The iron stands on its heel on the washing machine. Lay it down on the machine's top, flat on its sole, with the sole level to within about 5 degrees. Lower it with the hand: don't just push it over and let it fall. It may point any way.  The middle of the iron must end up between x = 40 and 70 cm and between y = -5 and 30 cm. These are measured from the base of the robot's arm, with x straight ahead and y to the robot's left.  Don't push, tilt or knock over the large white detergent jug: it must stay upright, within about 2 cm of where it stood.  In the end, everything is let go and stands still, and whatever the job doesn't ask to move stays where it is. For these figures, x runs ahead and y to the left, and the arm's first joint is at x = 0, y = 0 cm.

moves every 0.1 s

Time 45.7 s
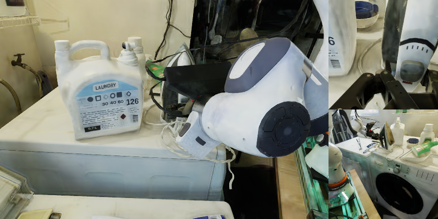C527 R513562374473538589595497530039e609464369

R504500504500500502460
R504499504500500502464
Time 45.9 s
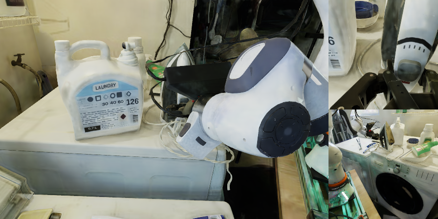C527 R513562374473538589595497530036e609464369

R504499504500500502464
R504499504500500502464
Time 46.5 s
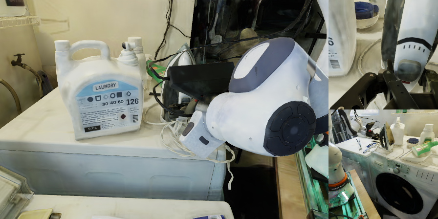C527 R513561374472538588595499531036e611464369

R501500503
R501500502
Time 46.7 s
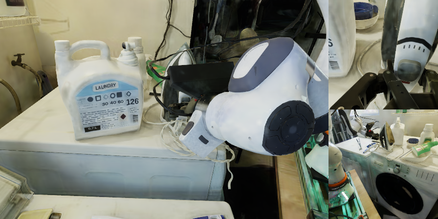C527 R513561375472538588595499531036e611464369

hold
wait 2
R504496502495506500490
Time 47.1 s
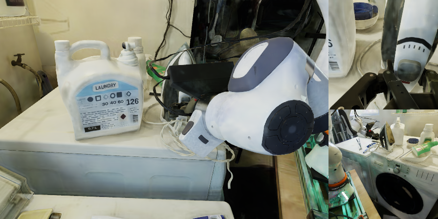C527 R513561375472538588595499531036e611463369

R507491504491512499490
R509487504487519498490
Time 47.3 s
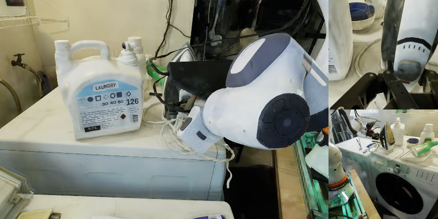C527 R514561376476540588597501525036e612463370

R510484502484522498490
R510483498483524498490
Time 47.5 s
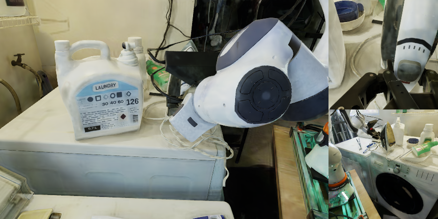C527 R516559379486547587599504514036e612463371

R511483495484524497490
R511483492485524497490
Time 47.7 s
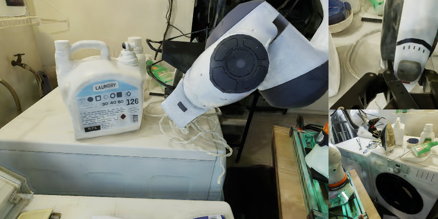C527 R517558380496554584600505502036e612463372

R511483490485524497490
R509483488485525498490
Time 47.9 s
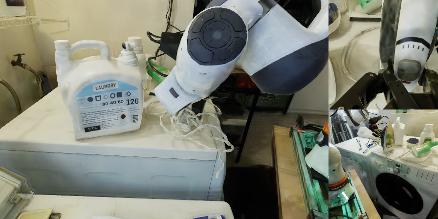C527 R519556381506560580599505489036e612463372

R508484487485525499490
R506486485485525499490
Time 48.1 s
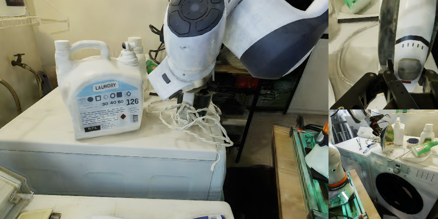C527 R521554382515565574597506475036e612463373

R505487484485524500490
R504488483485524500490
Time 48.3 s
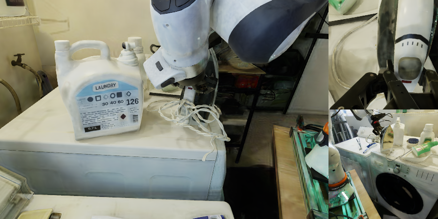C527 R522553382521569569594506466036e611463374

R503488483485524501490
R502489482484523502490
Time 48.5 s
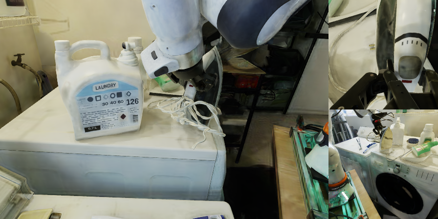C527 R523552382529575560587505451035e611463376

R501489482484522504490
R500488483485522505490
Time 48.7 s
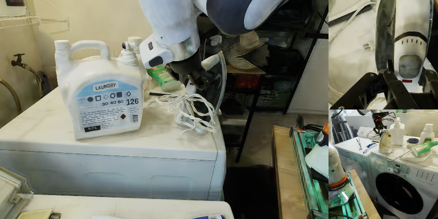C527 R524552382534579550579504439035e611463377

R500488483485521507490
R499487483486521509490
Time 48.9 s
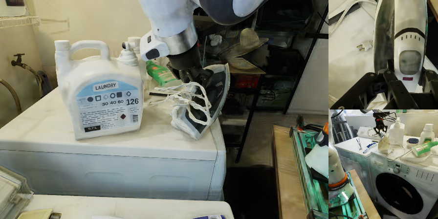C527 R525552381538583541570503429035e611463378

R498485484487520510490
R500500500500500500490
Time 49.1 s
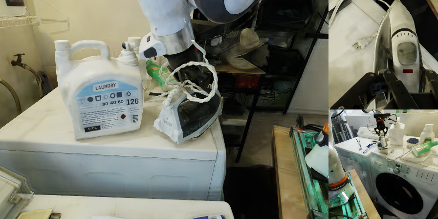C527 R525555381538585535565502424035e611463379

R500500500500500500490
R500491497
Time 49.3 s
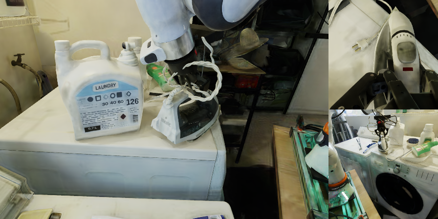C527 R525558382539585536564503423035e610463380

R497488495
R497488495
